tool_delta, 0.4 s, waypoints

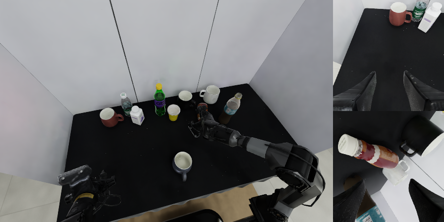R 205 639 413, 16 64 75, -55 -57 61, 73. L -247 551 96, -25 75 62, 93 0 38, 45. Camera 758, 0 82 57, 100 0 0

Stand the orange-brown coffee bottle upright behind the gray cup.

R526471494500504442501 L500500500500500500501
